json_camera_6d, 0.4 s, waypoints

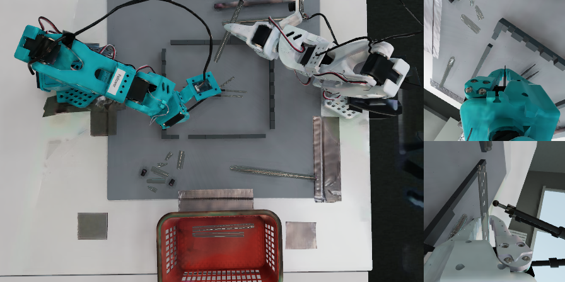R 33 -198 799, -81 -42 41, -37 -17 -91, 8. L -41 -38 813, 40 19 90, -42 -83 36, 0. Camera 865, -2 -1 -100
{"right": {"position": [0.033, -0.198, 0.799], "rotation": [-0.454, 0.891, 0.018, -0.374, -0.171, -0.912], "gripper": 0.008}, "left": {"position": [-0.041, -0.038, 0.813], "rotation": [-0.813, 0.522, 0.259, -0.419, -0.833, 0.362], "gripper": 0.000}}

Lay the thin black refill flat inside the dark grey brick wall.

{"right": {"position": [0.033, -0.198, 0.799], "rotation": [-0.454, 0.891, 0.019, -0.373, -0.171, -0.912], "gripper": 0.000}, "left": {"position": [-0.039, -0.048, 0.820], "rotation": [-0.923, 0.310, 0.227, -0.267, -0.943, 0.198], "gripper": 0.000}}
